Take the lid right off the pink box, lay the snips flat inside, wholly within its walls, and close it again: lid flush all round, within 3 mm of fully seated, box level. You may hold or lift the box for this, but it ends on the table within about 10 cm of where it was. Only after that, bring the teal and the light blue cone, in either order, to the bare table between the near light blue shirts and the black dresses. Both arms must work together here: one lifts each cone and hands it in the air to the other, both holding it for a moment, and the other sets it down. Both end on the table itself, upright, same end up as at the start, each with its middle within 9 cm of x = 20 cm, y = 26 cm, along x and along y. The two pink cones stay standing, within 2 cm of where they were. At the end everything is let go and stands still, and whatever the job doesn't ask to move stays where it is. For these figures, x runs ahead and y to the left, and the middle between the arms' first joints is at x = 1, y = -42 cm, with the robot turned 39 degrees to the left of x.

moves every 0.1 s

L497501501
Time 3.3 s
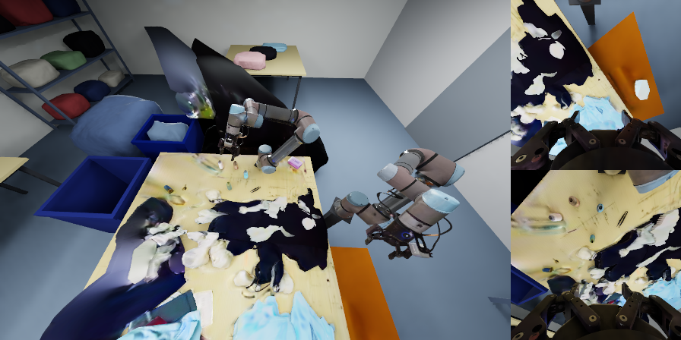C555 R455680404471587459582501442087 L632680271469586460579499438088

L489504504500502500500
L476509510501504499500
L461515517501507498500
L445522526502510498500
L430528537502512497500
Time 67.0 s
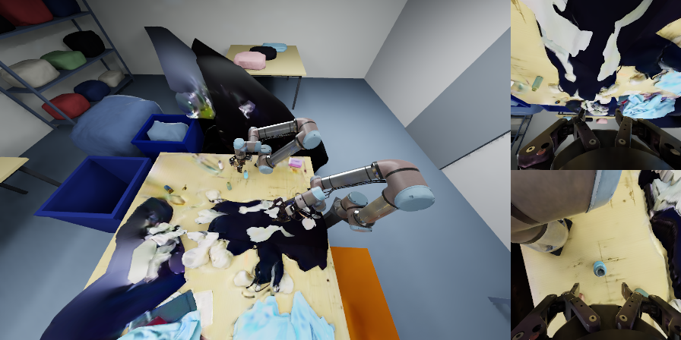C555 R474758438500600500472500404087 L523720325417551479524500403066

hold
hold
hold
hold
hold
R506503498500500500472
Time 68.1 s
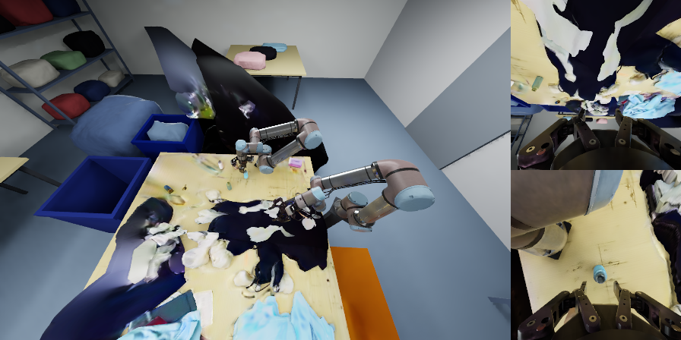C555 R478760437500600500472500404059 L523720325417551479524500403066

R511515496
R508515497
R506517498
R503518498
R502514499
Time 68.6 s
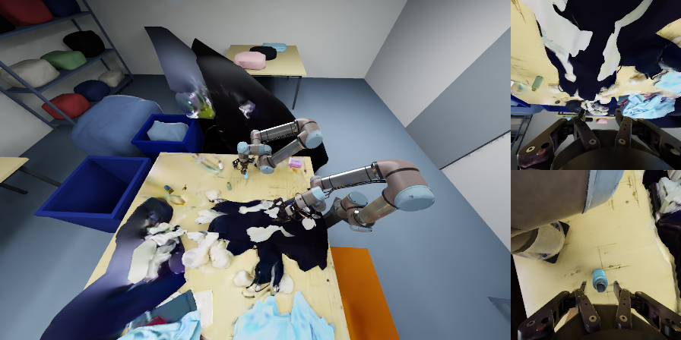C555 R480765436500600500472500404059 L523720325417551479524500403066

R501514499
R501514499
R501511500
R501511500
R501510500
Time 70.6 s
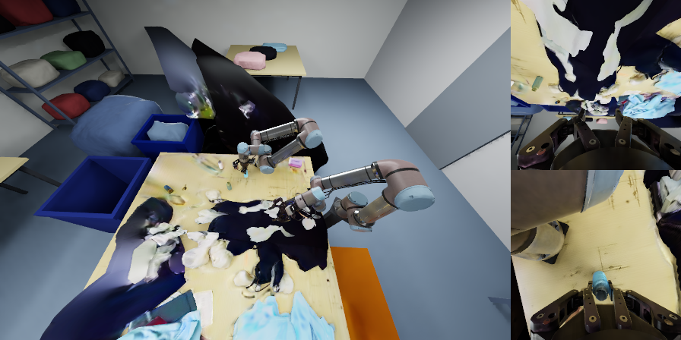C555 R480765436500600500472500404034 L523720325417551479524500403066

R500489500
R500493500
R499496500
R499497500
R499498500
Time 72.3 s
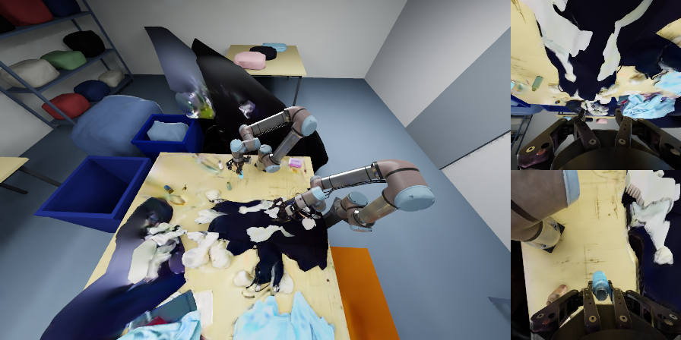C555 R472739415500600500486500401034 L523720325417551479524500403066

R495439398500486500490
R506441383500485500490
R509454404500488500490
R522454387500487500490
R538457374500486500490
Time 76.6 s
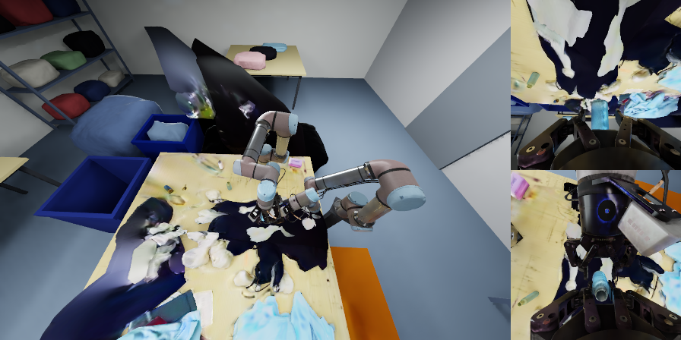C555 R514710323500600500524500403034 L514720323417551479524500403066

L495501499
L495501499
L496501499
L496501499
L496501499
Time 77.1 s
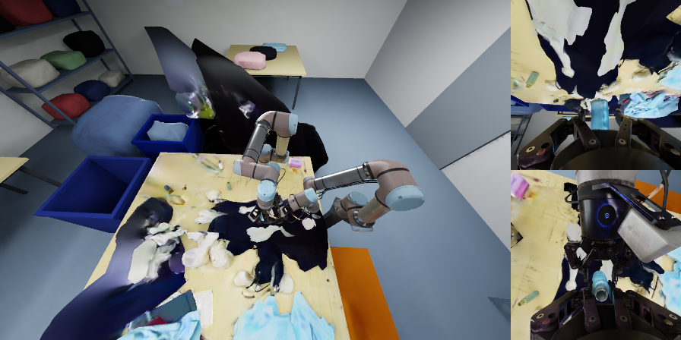C555 R514710323500600500524500403034 L513720323417551479524500403066

L496501499
L496501499
L496501499
L497501499
L497501500
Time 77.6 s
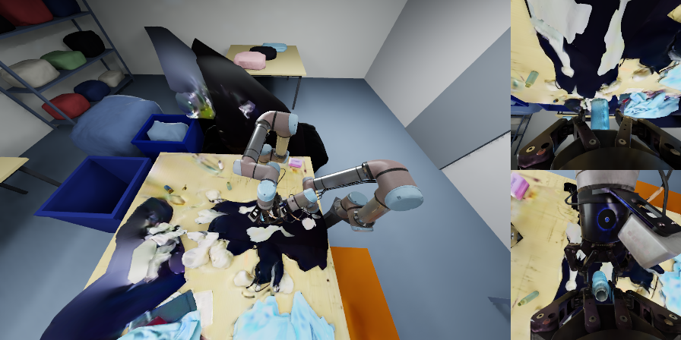C555 R514710323500600500524500403034 L512720323417551479524500403066

hold
L499501500500500499460
L499501500500500499460
L500500500500500499460
hold
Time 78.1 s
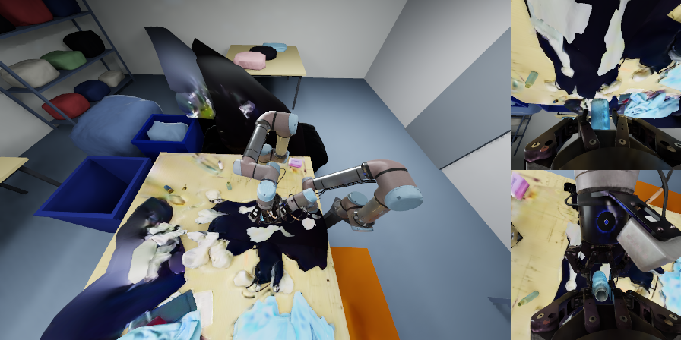C555 R514710323500600500524500403034 L512720323417552479524500403046

L500500500500500500460
L500499499500499500461
L501499499500499501462
L501499499500499501462
L501499500
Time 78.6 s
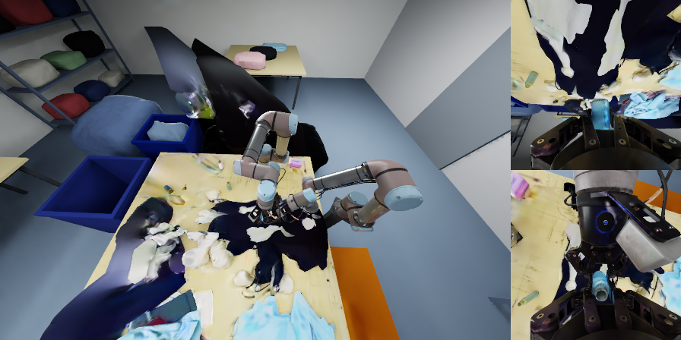C555 R514710323501600500524500403034 L512720323417552479524500403039

hold
hold
hold
hold
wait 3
R499499500500500501526
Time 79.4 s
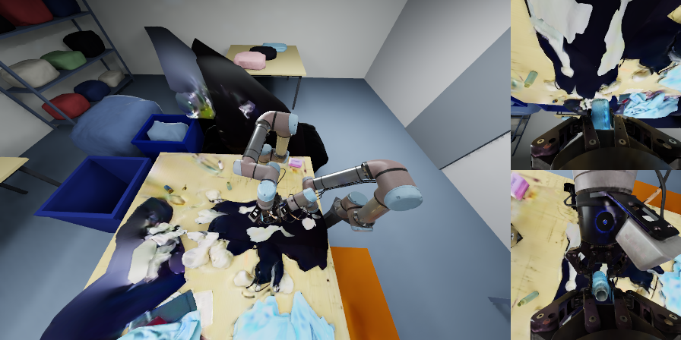C555 R514710323501600500524500403034 L512720323417551479525500403039

R499499500500500501526
R499499500500500501526
R499499500500500500526
R500493500500500500519
R500487500
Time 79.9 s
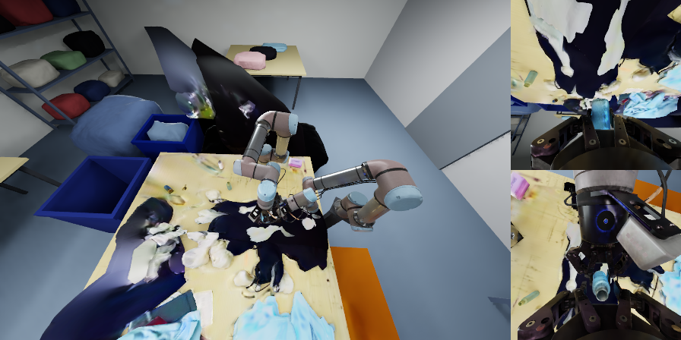C555 R514710323500600500524500403060 L512720323417551478525500403039

R500482500
R500478500
R500482500
R500481500
R500480499
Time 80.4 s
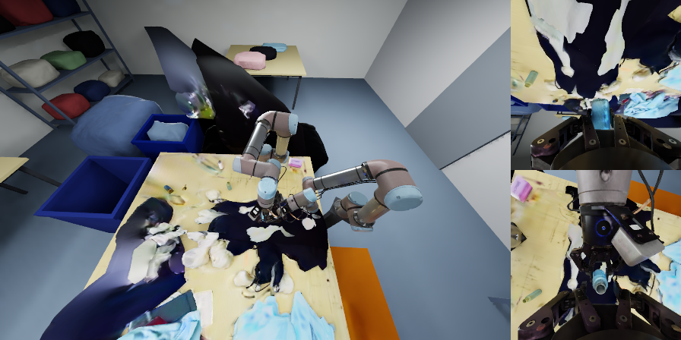C555 R514704323500600500524500403060 L512720323417551479525500403039

R500478499
R500477499
R500481500
R500487500
R500492500
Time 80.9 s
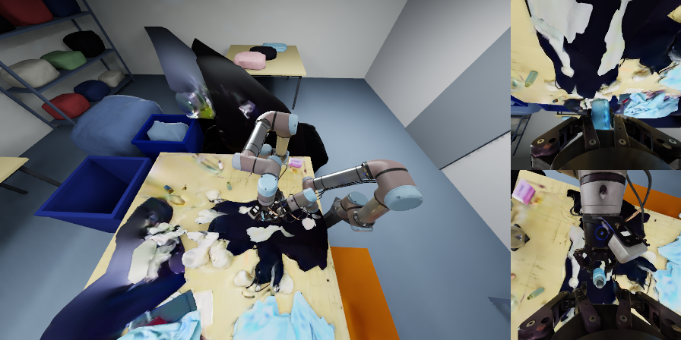C555 R514698323500600500524500403060 L512720323417551479525500403039

R500496500
hold
hold
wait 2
L500503495
L501509482500500498490
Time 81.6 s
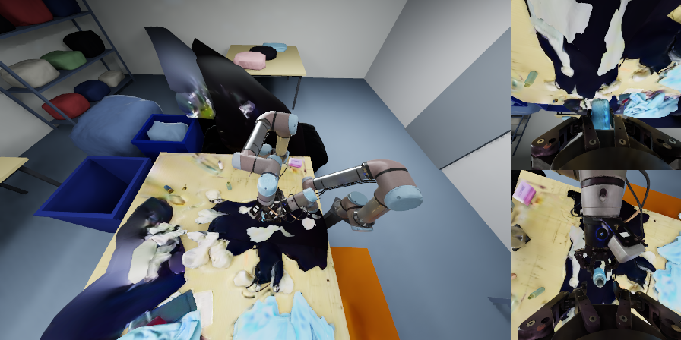C555 R514697323500600500524500403060 L512720322417551479525500403039

L503520463500501497490
L507534439500501495490
L514545415500501494490
L525557392500501494490
L522547411500501495490
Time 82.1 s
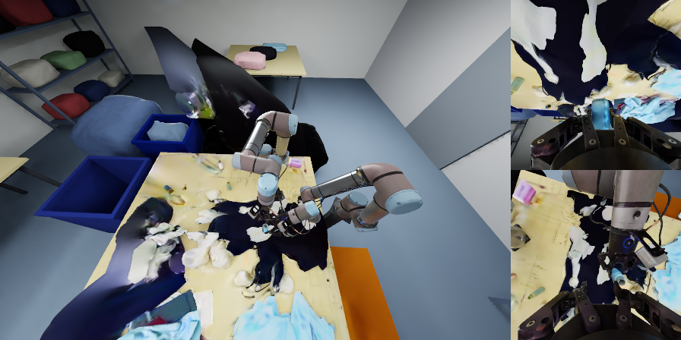C555 R514697323500600500524500403060 L515730303419555479524498403039

L534553398501501495490
L548558387501501496490
L541547409501500497490
L557554396
L573558389501501499490
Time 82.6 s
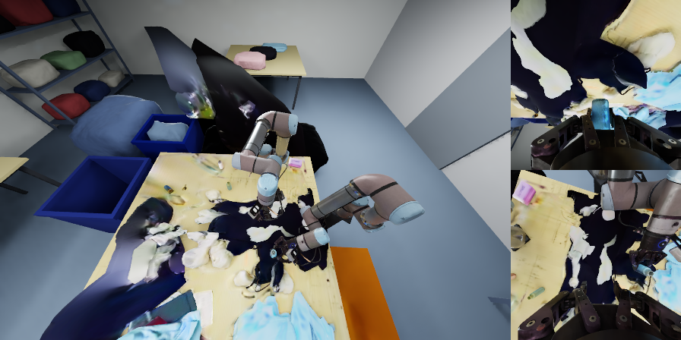C555 R514698323500600500524500403060 L527745272422559480524498403039

L562546411
L579550405501501501490
L592551405501500503490
L576541426
L589543425501500504490
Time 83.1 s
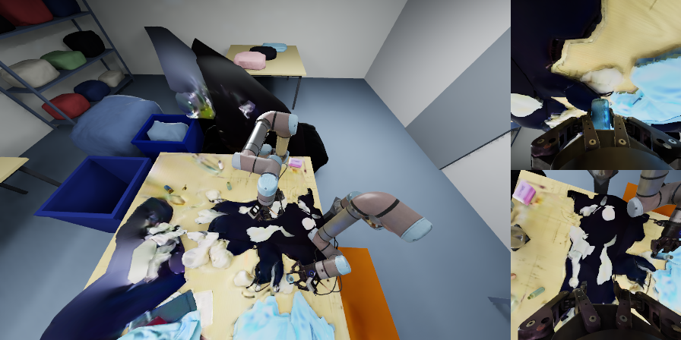C555 R514698323500600500524500403060 L550760244421558480524499403039

L596541431500500505490
L603541434499500506490
L582531451499500505490
L577528459499499505490
L565522469499499504490
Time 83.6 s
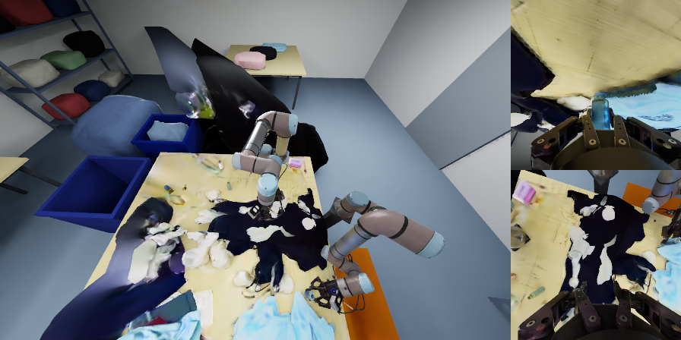C555 R514698323500600500524500403060 L576770226418554480524500403039

L552518477499499503490
L536512485
L522508491
L511505496
L505503498
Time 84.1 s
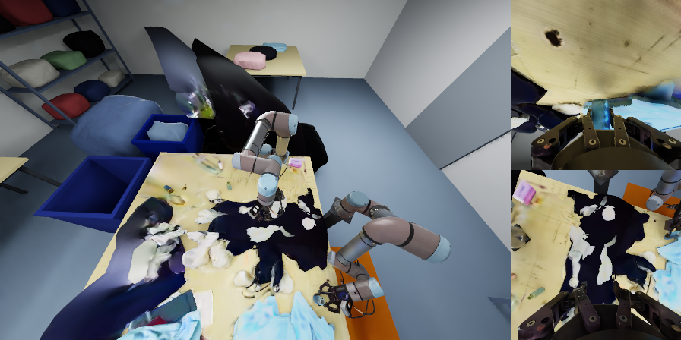C555 R514698323500600500524500403060 L587774221417552479525500403039

L502502500
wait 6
L500502500
L500505500
L500507500
L500507500
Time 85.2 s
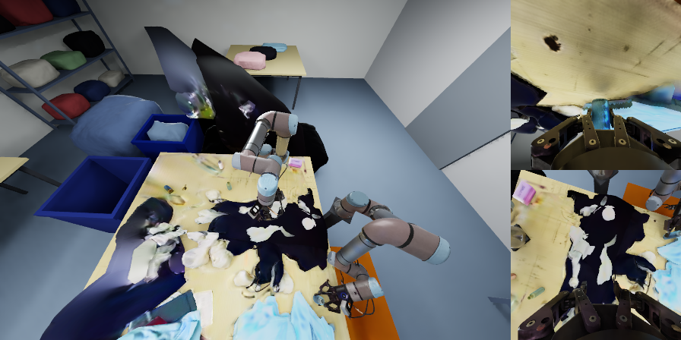C555 R514698323500600500524500403060 L587775221417552479525500403039

L500507500
L500506500
L500506499
L500506499
L500506499
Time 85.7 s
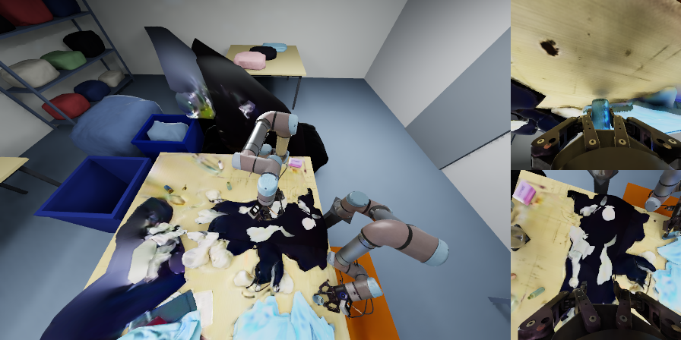C555 R514698323500600500524500403060 L587777221417552479525500403039

L500505500
L500505500
L500504500
L500503500
L500503499
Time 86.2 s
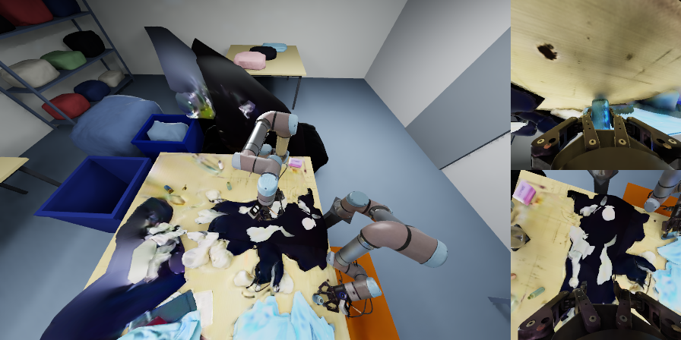C555 R514698323500600500524500403060 L587779221417552479525500403039

L500503499
L500504499
L500503500
L500503500
L500503500
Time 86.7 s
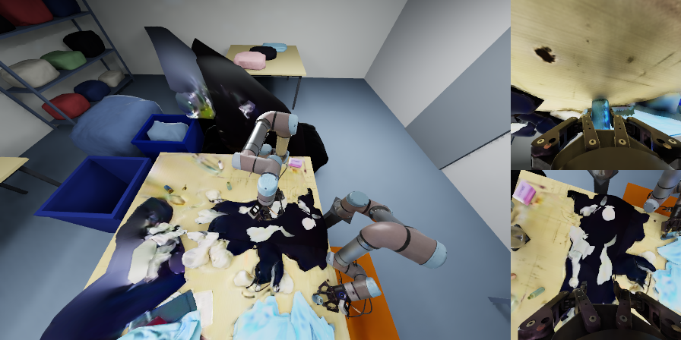C555 R514698323500600500524500403060 L587780221417552479525500403039

L500503500
L500503500
L500502500
hold
hold
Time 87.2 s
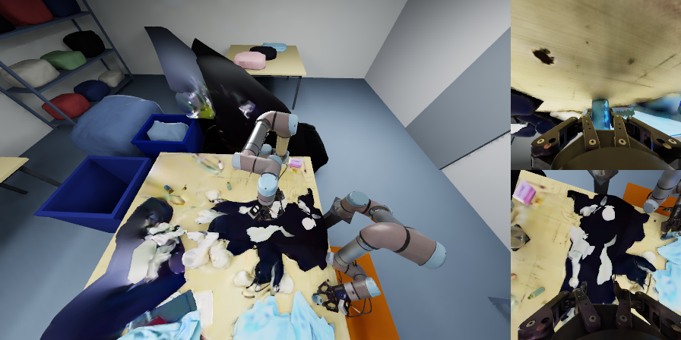C555 R514698323500600500524500403060 L587780221417551479525500403039

hold
hold
L500501500500500500528
L500501500500500500528
L500501500500500500528
L500501500501500500528
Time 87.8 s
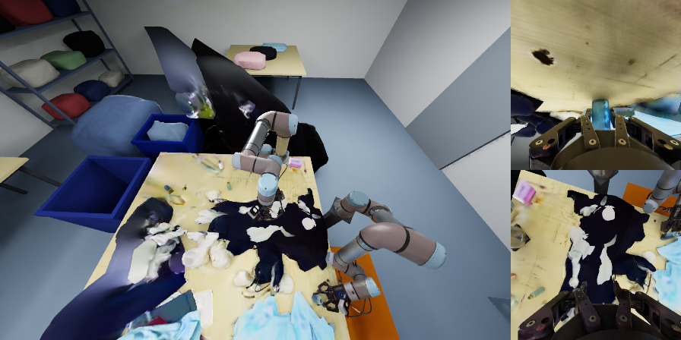C555 R514698323500600500524500403060 L587781221417551479525500403051

L501494500500500500523
L501488500500500500508
L501482500
L502476500
L501480500
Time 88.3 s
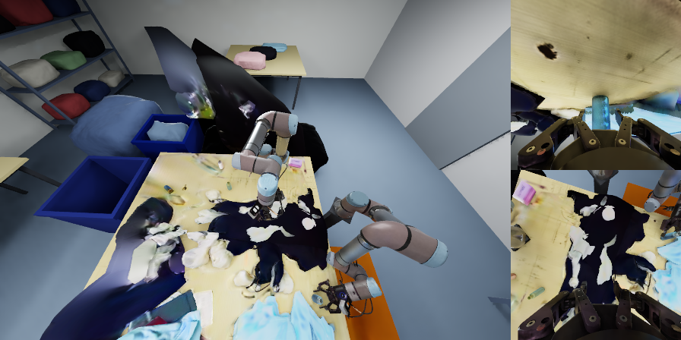C555 R514698323500600500524500403060 L587778221417552479525500403066

L502479500
L501478500
L502476500
L502475500
L502474500
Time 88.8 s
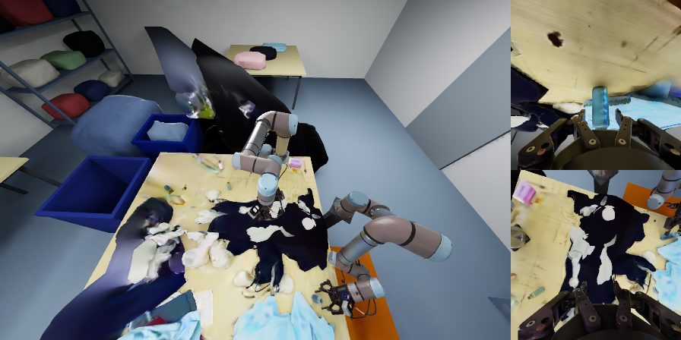C555 R514698323500600500524500403060 L588772221417552479525500403066

L502473500
L502477500
L502477501
L502476501
L502475501
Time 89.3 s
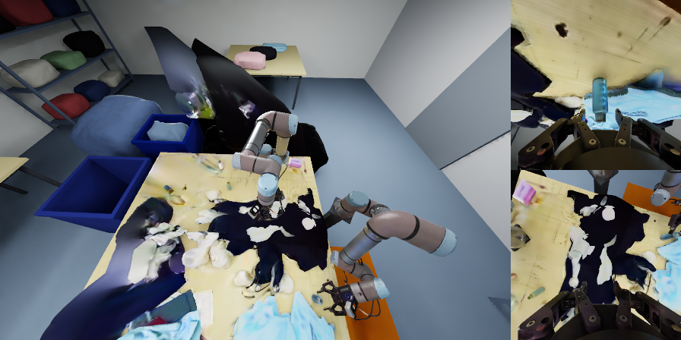C555 R514698323500600500524500403060 L588765221417551479525500403066

L502474501
L501479500
L501485500
L501490500
L501494500
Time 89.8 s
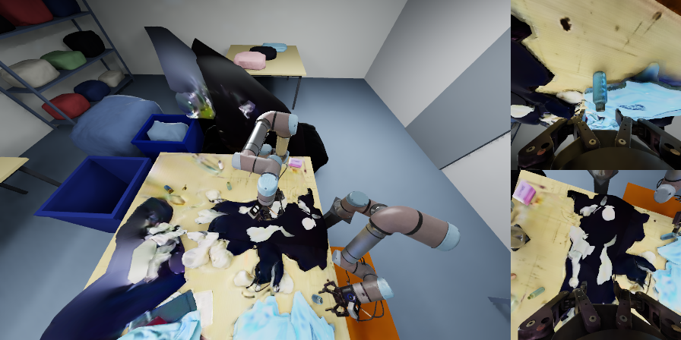C555 R514698323500600500524500403060 L588760221417552479525500403066

L500496500
L500497500
hold
hold
hold
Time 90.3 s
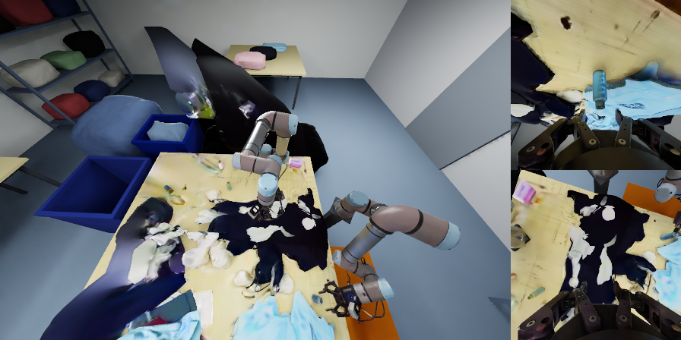C555 R514698323500600500524500403060 L588759221417551479525500403066

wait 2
R493503501500501500500
R474511507500503500500
R446524516500507500500
R414540531500510500500
R385556550500514500500
R403548545500512500500
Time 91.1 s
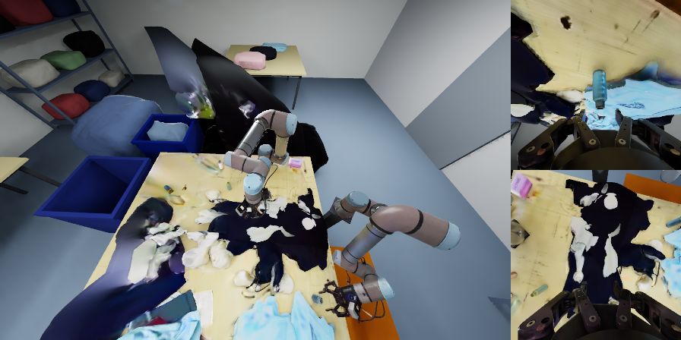C555 R496706329500600500517500401060 L588759221417551479525500403066

R390558564500515500500
R420544551500511500500
R407556573500514500500
R431543558500510500500
R419557583500514500500
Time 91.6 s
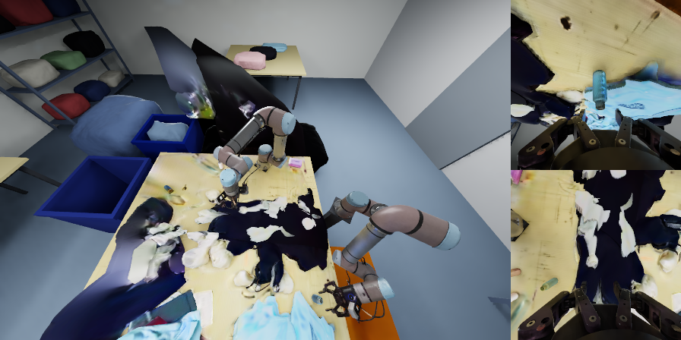C555 R468721347500600500504500400060 L588759221417551479525500403066

R416568605500516500500
R432557590500514500500
R435566607500516500500
R457548580500512500500
R461555593500513500500
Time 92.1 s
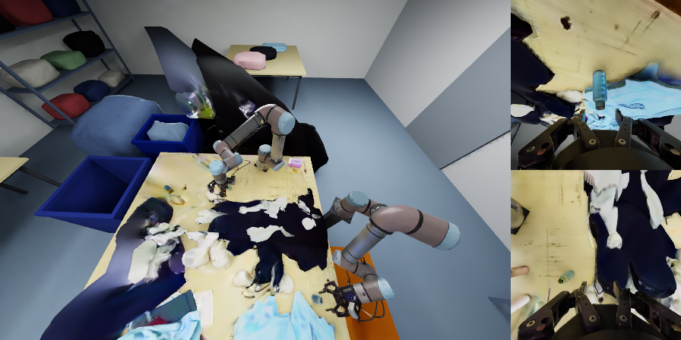C555 R448739375500600500489500401060 L588759221417551479525500403066

R469558600500514500500
R475560604500515500500
R484556596500514500500
R491544575500511500500
R497529550500507500500
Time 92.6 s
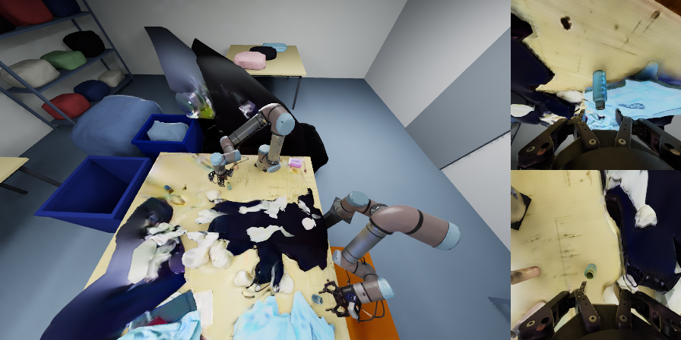C555 R440755403500600500475500403060 L588759221417551479525500403066

R499517529500504500500
R500509515
R500504507
R500502504
R500501502
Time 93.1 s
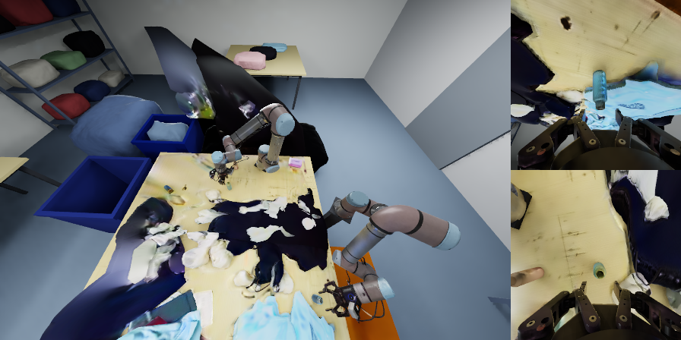C555 R440758408500600500473500404060 L588759221417551479525500403066

hold
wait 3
R505503498
R510507496
R514510495
R517512494
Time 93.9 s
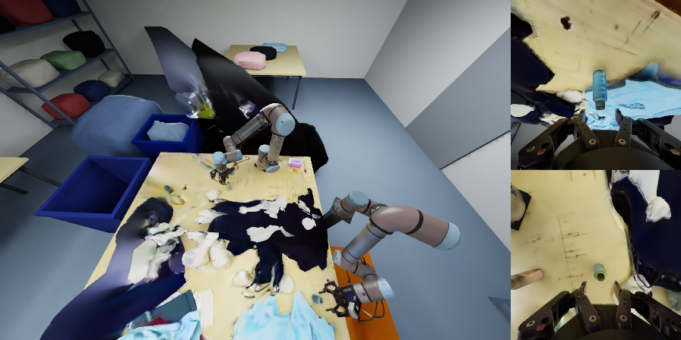C555 R442759408500600500472500404060 L588759221417551479525500403066

R515516494
R512519495
R508516497
R505518498
R503518499
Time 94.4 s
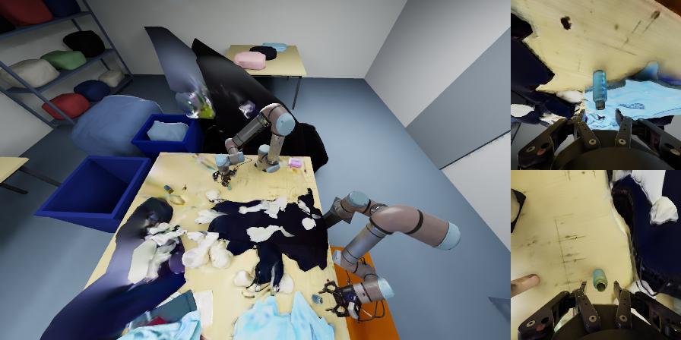C555 R445764407500600500472499404060 L588759221417551479525500403066

R502514499
R501515499
R501515499
R501512499
R501511499
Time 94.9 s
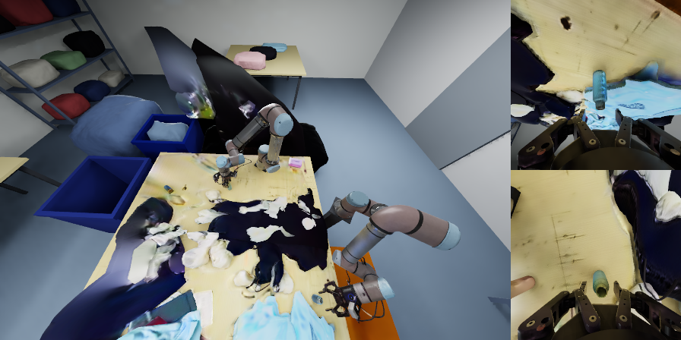C555 R445768407500600500472499404060 L588759221417551479525500403066

R501510499
R501508499
R501506500
R501503500500500499460
R501502500500500499460
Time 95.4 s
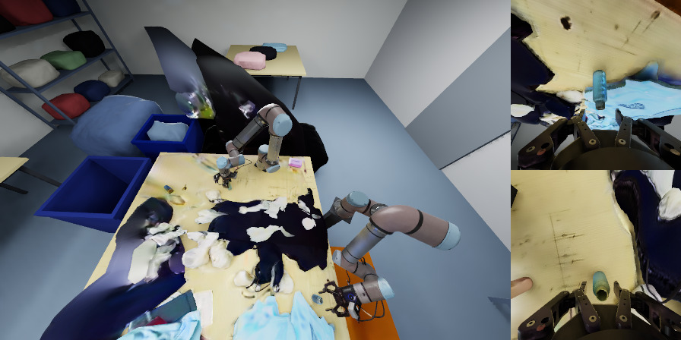C555 R445770407500600500472500404060 L588759221417551479525500403066

R500501500500500499460
hold
R500500499500500500460
R500499499500500500466
R500493499500500500466
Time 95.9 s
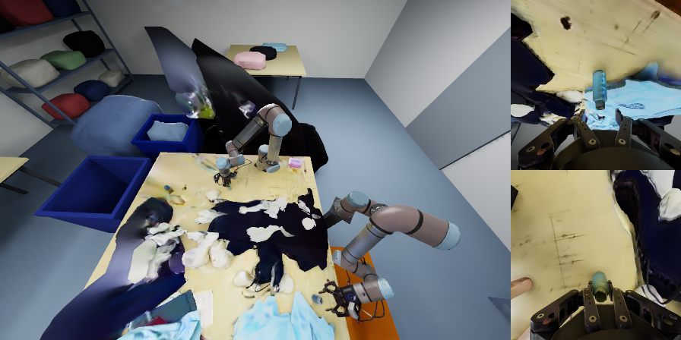C555 R446770407500600500473500404034 L588759221417551479525500403066

R500488499500500500466
R500485499
R499480499
R499478499
R499479499
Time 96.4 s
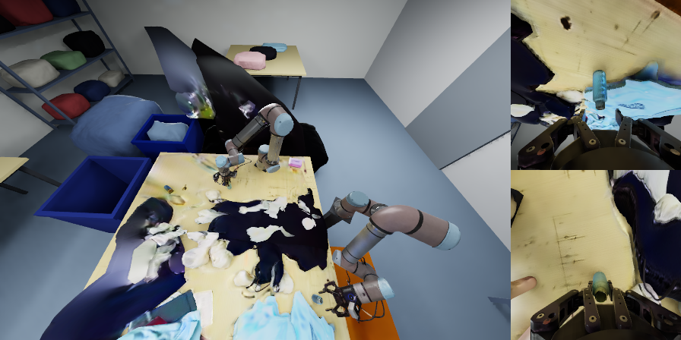C555 R446766407501600500472500404034 L588759221417551479525500403066

R500484500
R500489500
R500493500
R500496499
R499497499
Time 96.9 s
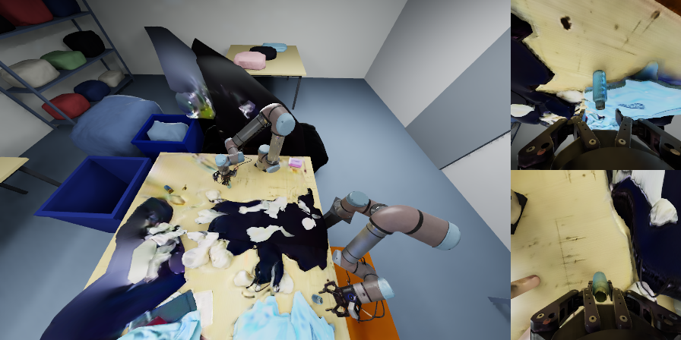C555 R446763407501600500472500404034 L588759221417551479525500403066

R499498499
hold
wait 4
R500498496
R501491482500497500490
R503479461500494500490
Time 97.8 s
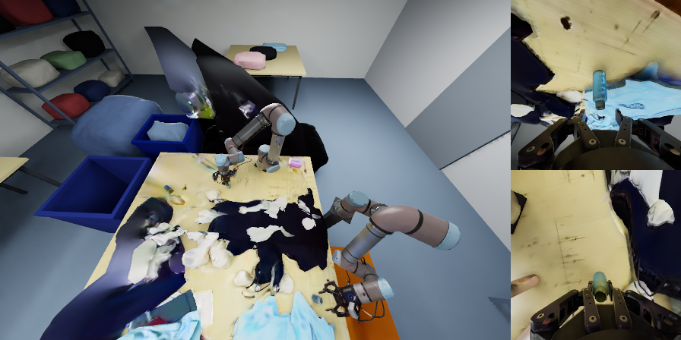C555 R445762405500600500473500404034 L588759221417551479525500403066

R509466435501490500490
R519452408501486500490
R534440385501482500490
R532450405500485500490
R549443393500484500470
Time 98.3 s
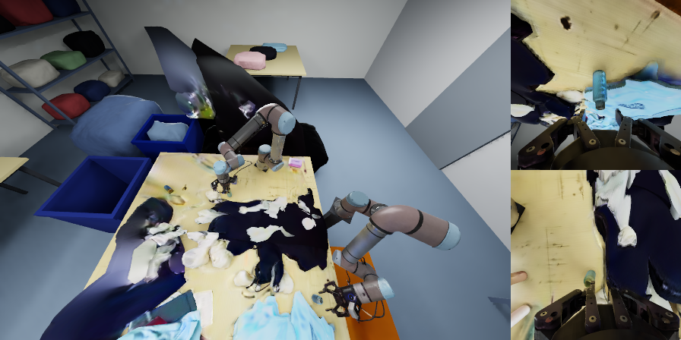C555 R451748379500600500487500401022 L588759221417551479525500403066

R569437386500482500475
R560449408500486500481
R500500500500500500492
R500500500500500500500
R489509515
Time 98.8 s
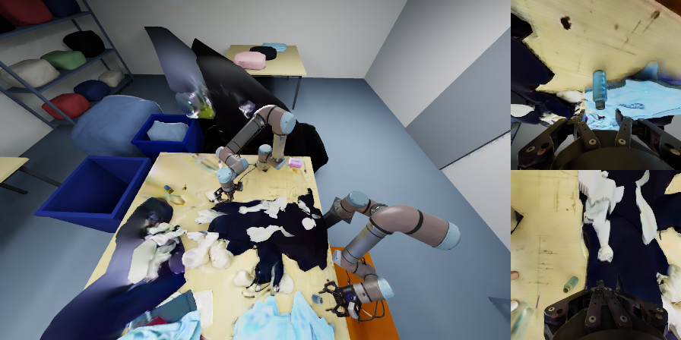C555 R460738361500600500496500400000 L588759221417551479525500403066

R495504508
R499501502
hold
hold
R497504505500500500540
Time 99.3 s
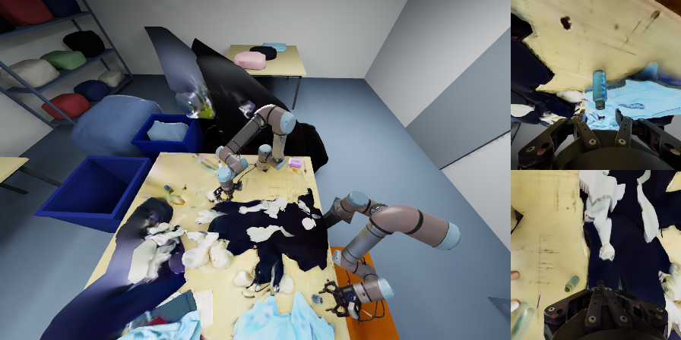C555 R459739362499600500495500400000 L588759221417551479525500403066

R495507510500500500540
R492510514500500500540
R490511517500500500540
R489512518500500500540
R492510515500500500529
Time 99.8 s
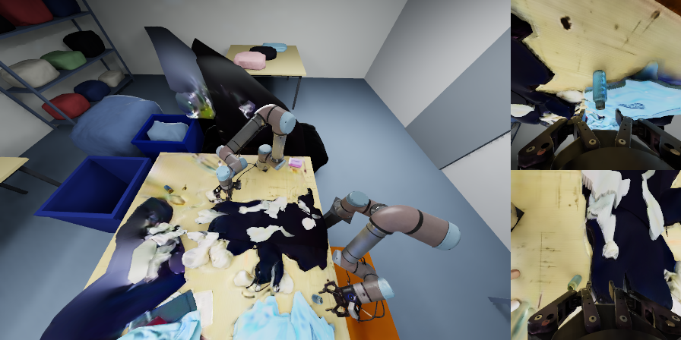C555 R457741366499600500495500400040 L588759221417551479525500403066

R492510515500500500520
R491511515500500500520
R490511516500500500507
R490512517
R489513518
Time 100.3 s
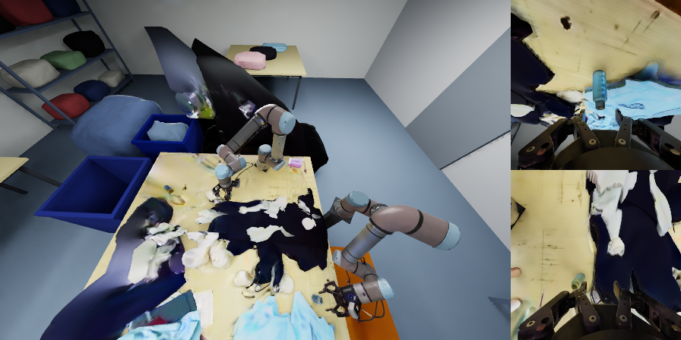C555 R454745371499600500496500400060 L588759221417551479525500403066

R489513519
R489513519
R491511517
R491511517
R491512517
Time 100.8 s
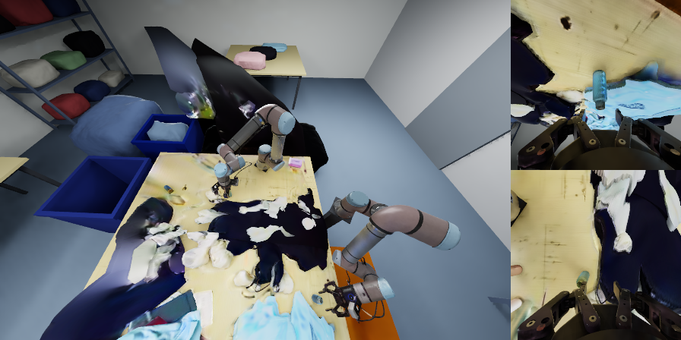C555 R451748376499600500496500400060 L588759221417551479525500403066

R490512517
R489513518
R489512518
R490512517
R491511516
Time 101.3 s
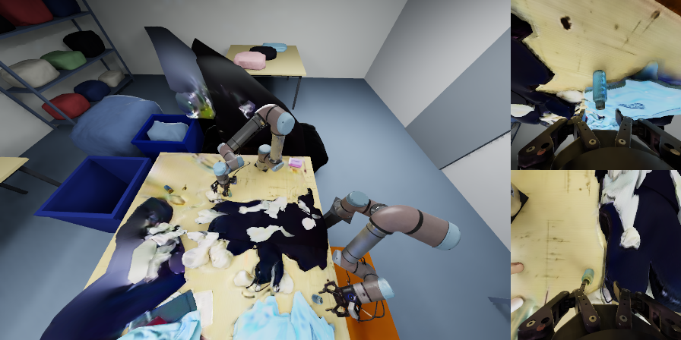C555 R448752381499600500496500400060 L588759221417551479525500403066

R492510514
R493509513
R493508512
R494507511
R494507510
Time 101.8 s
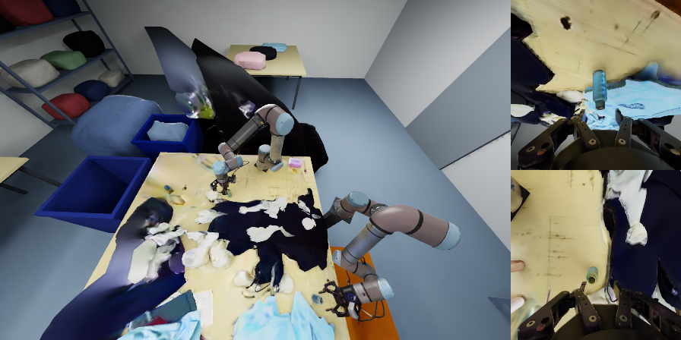C555 R446754385499600500496500400060 L588759221417551479525500403066

R495506509
R496506508
R496505507
R497505506
R497504506
